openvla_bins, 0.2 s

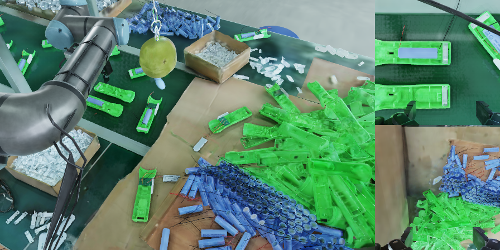R 342 178 314, 23 23 94, -90 -31 30, 87. L -342 -178 1093, 0 64 77, -90 -33 28, 87. Camera 773, 0 -64 -77

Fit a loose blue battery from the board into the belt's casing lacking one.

128 128 128 128 128 128 254 128 128 128 128 128 128 255
